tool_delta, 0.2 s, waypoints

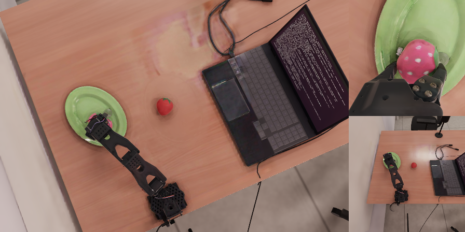R -237 1560 297, -10 99 8, 48 -3 88, 57. Camera 1587, 0 98 21, 100 0 0

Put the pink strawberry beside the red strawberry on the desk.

R501501500500501500460
